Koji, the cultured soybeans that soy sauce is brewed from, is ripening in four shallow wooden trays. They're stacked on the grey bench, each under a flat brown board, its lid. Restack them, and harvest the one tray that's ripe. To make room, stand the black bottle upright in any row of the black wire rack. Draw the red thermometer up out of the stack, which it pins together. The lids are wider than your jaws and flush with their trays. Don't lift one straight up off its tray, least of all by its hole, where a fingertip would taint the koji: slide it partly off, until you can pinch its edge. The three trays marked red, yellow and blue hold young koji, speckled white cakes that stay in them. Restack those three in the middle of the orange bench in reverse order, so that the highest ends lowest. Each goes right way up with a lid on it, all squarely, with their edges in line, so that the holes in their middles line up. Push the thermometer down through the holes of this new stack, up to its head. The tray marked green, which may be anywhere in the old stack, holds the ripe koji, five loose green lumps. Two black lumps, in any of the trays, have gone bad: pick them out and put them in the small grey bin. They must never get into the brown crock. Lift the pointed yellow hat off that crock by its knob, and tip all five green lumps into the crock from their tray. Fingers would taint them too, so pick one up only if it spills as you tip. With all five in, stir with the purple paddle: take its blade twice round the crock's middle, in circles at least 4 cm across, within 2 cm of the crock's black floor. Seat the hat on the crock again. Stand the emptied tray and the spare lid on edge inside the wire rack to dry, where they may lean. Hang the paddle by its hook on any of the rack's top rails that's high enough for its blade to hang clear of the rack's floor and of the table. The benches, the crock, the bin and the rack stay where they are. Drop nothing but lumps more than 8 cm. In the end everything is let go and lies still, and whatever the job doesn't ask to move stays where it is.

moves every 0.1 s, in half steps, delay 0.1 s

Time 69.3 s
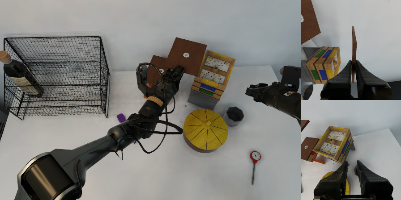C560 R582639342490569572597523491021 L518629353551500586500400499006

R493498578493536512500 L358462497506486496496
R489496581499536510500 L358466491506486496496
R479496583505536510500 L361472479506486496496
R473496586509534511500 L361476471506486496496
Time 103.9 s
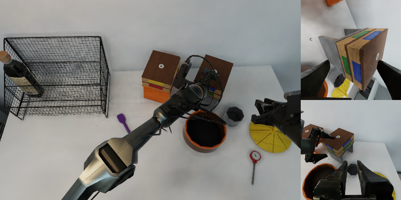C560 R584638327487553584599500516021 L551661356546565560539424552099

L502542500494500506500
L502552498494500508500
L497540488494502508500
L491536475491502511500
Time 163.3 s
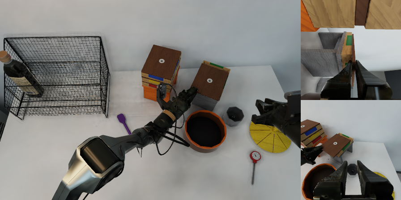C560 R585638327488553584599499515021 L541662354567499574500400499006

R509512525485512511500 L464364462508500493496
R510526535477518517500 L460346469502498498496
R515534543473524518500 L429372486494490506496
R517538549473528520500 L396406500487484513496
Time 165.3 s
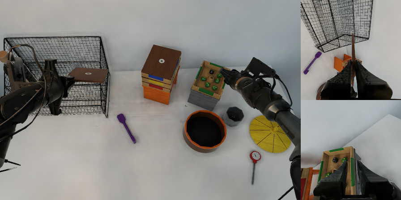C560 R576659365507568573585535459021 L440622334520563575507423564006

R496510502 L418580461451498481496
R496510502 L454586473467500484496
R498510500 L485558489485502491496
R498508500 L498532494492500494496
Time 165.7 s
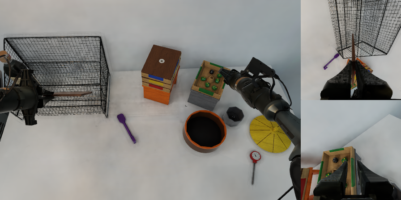C560 R575659365507568573585534460021 L426633328524579557499442581006

L502512496
L502506498
L502506498
L502506498
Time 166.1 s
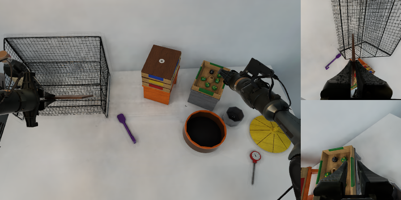C560 R575660365507569572585534460021 L426635328525579555498443582006

L502506498
L500504498
hold
hold
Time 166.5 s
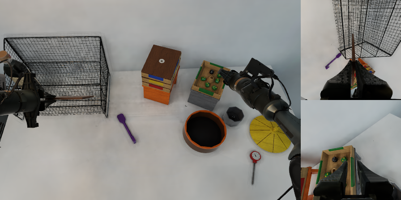C560 R575660365507569572585534460021 L426636327526579555497444583006

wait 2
L500510504
L500518508498502502496
L499540518492502502496
L496556528490502503496
L496560536488504505496
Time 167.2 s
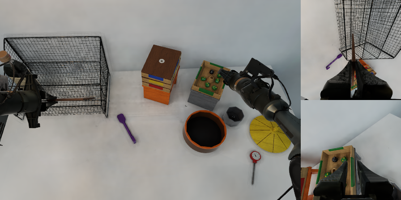C560 R575660365507569572585534460021 L426640329527581552497447585006

L494556538488504505496
L494548532488504505496
L494538528490502505496
L497536522488500505496
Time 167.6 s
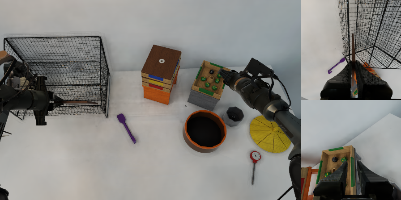C560 R575660365507569572585534460021 L425651333528585543498455589006

L497540518486500505496
L497524514492500504496
L498510508
L498500504500504504496
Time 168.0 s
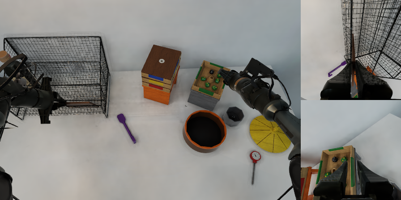C560 R575660365507569572585534460021 L425656335528588538497462592006

L500498502500504504496
L500498502500504504496
L500498502500504504496
hold
hold
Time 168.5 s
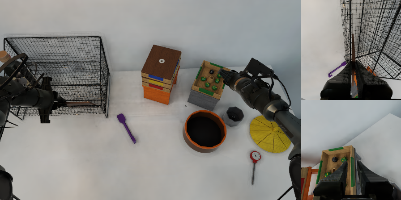C560 R575660365507569572585534460021 L425657335527589537498462592006

hold
hold
hold
L500500500500500500519
L500500500500500500519
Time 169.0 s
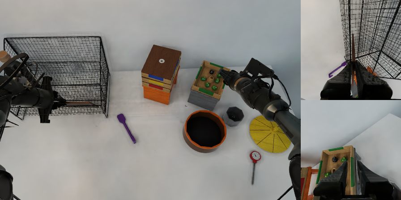C560 R575660365507569572585534460021 L425656336527589537499462592008

L500500500500500500512
hold
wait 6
R503490510498500496500
R509482521497498490500
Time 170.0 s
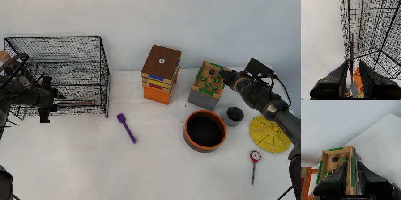C560 R575660365507569572585534460021 L425656336527589537499462592023

R510476535487492479506
R509474543478486471506
R494480540468476470500
R480486531462468472500
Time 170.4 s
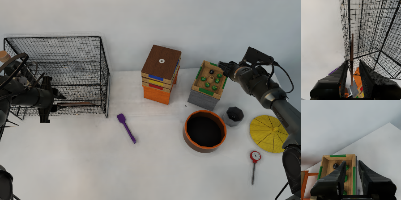C560 R576656372511572568591520464027 L425656336527589537499462592023

R461488520459454475500
R445490511459446481500
R434494502463438488500
R426498495466434492500
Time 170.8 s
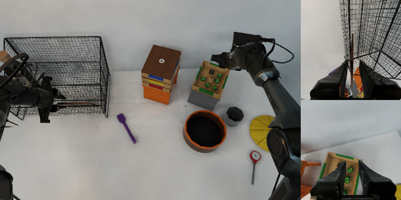C560 R570654378506584554599502486027 L425656336527589537499462592023

R444524495476452497500
R466548496484472501500
R484540497492490502500
R494522498
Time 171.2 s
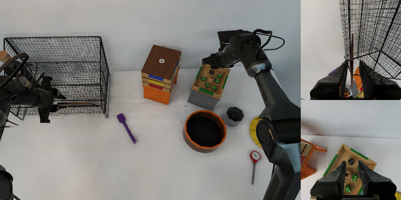C560 R562658378496590543599499511027 L425656336527589537499462592023

R496506500
R498498500
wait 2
R498514502
R498532504
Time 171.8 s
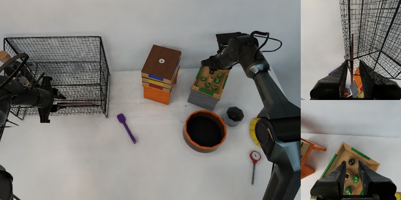C560 R562660378496590542599499512027 L425656336527589537499462592023

R498544508
R498550508
R498536506
R498518504
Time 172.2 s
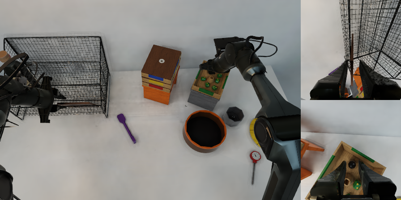C560 R562668379496590542599499512027 L425656336527589537499462592023

R498504502
hold
hold
R500500500500500502481
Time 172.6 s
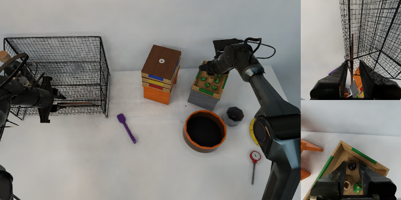C560 R562668379496590542599499512027 L425656336527589537499462592023

R500500500500500502481
R500500500500500502492
R500500500500500500493
R500500500500500500493
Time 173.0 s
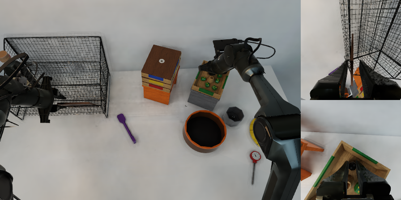C560 R561668379495590542599500512016 L425656336527589537499462592023

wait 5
R500462498506500500490
R500424496510500501490
R511396483510502501490
R522378469508502498490
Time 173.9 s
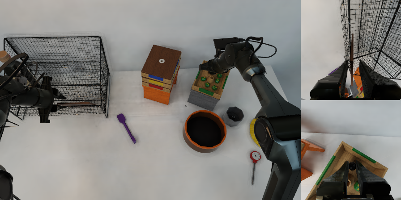C560 R561664378495590544599500512016 L425656336527589537499462592023

R552420437504506496490
R582468411502510496490
R589516393498514498490
R581540391500516498490
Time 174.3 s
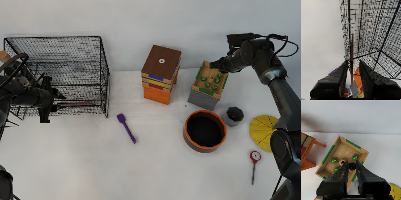C560 R569654368497589545600499509016 L425656336527589537499462592023

R563556394502518500490
R552564397502518502490
R547578413500518502490
R545590427498518502490
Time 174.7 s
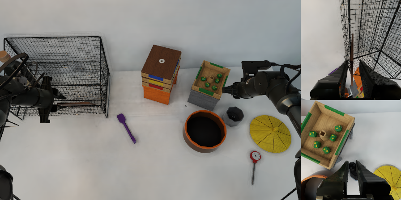C560 R579665348500590543600499500016 L425656336527589537499462592023

R531596456498512502490
R519596479498506500490
R510560499
R506532502
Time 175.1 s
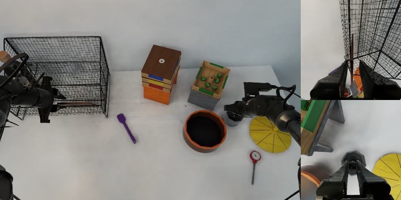C560 R583680340502591541600500494016 L425656336527589537499462592023

R506510502
R506502500
R506504498
R506504498
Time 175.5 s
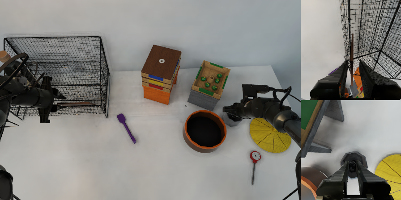C560 R583682341502591542600500494016 L425656336527589537499462592023

R504504498
R502502498
hold
hold
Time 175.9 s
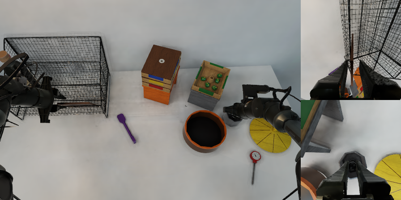C560 R584683341503591541600500494016 L425656336527589537499462592023

R500500498500502500514
R500500498500500500512
R500500500500500500508
hold
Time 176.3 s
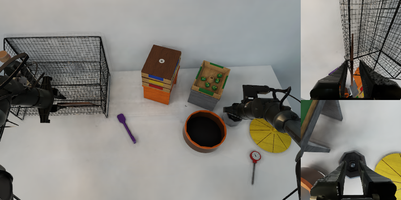C560 R584683340503591541600500493027 L425656336527589537499462592023

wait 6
R500478504504500500500
R500456508506500500500
R499428520512506503494
R498408530516514503494
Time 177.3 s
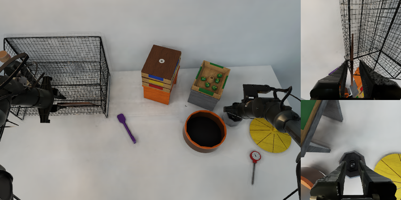C560 R584681341503591542600500494026 L425656336527589537499462592023

R495408556525528512500
R489418575533540518500
R483414587539542522500
R476406593544542527500
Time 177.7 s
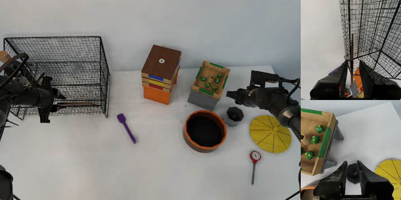C560 R584668350506584553597508478022 L425656336527589537499462592023

R469414586544538531500
R463424580542534533500
R463480556529522524500
R466530534513510515500
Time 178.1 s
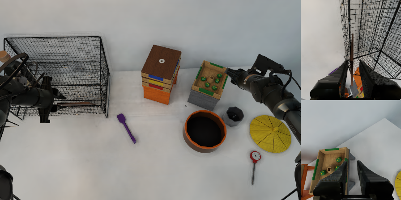C560 R580656364507571570587529461022 L425656336527589537499462592023

R477538517504502506500
R486528505
R492508500
R494500500
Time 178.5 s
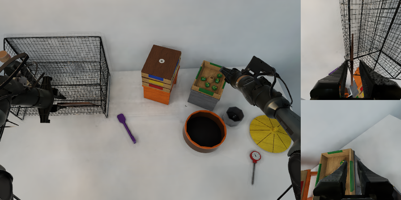C560 R577660367507569572585534460022 L425656336527589537499462592023

R494500500
R494500500
R494500500
hold
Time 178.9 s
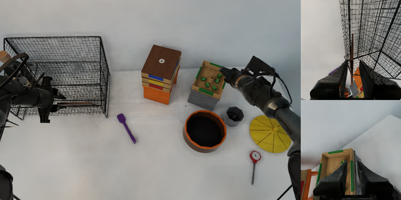C560 R576660367507569573585534460022 L425656336527589537499462592023

hold
hold
hold
R496514502
R492526504
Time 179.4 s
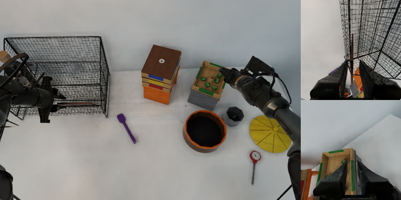C560 R576660367506568573585534460022 L425656336527589537499462592023

R490536507
R488542507
R492530505
R496514504
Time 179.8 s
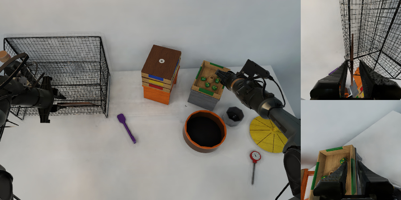C560 R574666368506568573585534460022 L425656336527589537499462592023

R500504502
hold
hold
R502502500500502500479
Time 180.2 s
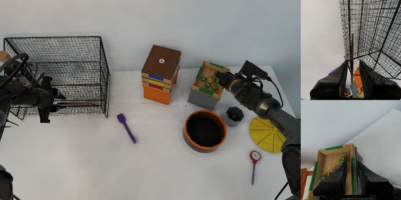C560 R574666368506568573585535460022 L425656336527589537499462592023

R502502500500502500479
R500502500500500500493
R500502500500500500494
R500502500500500498494
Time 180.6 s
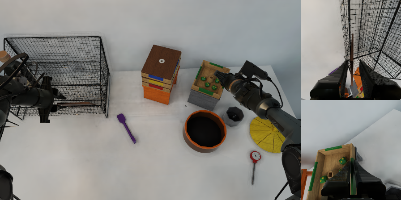C560 R574666368507568573585535460008 L425656336527589537499462592023

R500502500500500500494
R502502498
hold
hold
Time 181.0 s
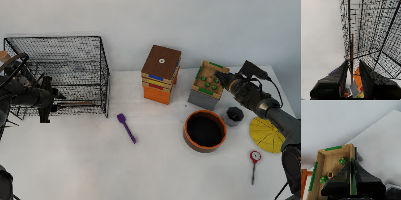C560 R574666369507568573585535460008 L425656336527589537499462592023

hold
R500464502504500500494 L498482494506500502500
R502426504510502501494 L495464486512500503500
R504418492508502498494 L503438476520504507500
R505410484506502500494 L512418473527508510500
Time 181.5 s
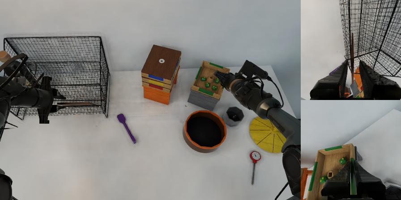C560 R574665368507569572585534460008 L425654334526588539500459591023

R503420478 L561434484529516516515
R500430474502500502494 L608460497529526522515
R501446484 L641480515531530518508
R500458494 L645488525535528512500
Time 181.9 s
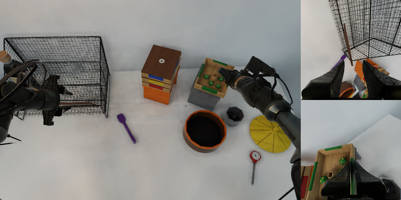C560 R574657363507570571585533459008 L438645331524584548516447583037

R500462502508500502494 L644496533536524504500
R500462506510502503494 L646502539536522498500
R500462506510502503494 L648498537539520492513
R500462508510502503494 L648498535539518488513
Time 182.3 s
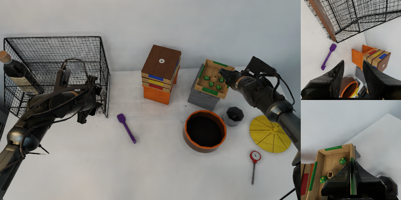C560 R574656362507571571586532460008 L463646335531575558531434569041

R502468508508502500494 L650498529541516484506
R502480504 L651494527541512480500
R502492502 L651498517539512478500
R500498500 L652502509536510476500
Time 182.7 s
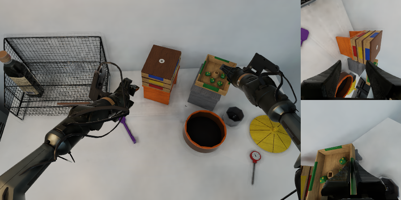C560 R574652363507568573585535460008 L489647339543559568534419549050

L652490509540508470500
L652476511546504465500
L652470509551500459500
L652468503553500457500
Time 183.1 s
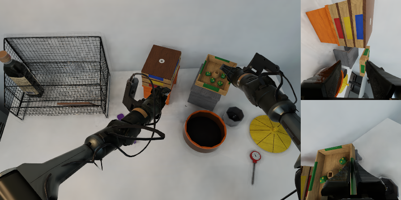C560 R574652363507568573585534460008 L516649339555538575525407528050

L644474503551498457500
L638480504549496455500
L606492529532496468500
L577504549515498481500
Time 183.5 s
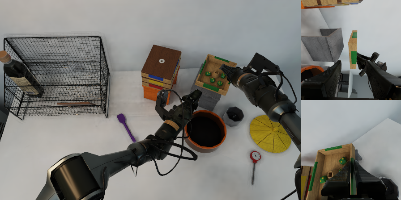C560 R574652363507568573585534460008 L542651339561506579506400503050

L537498542505498490500
L510490529502496494500
L497488516
L493488512
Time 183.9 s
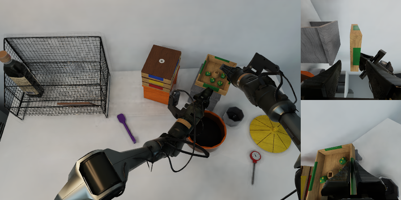C560 R574652363507568573585534460008 L550653343561500579501400500050

L493488510
L493490510
L493490510
L496492508
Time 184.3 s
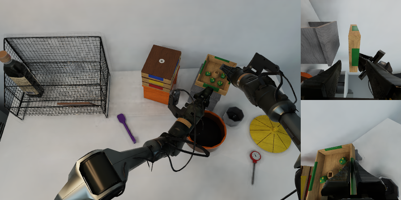C560 R574652363507568573585534460008 L550652344561500579501400499050

L498496504
hold
hold
hold
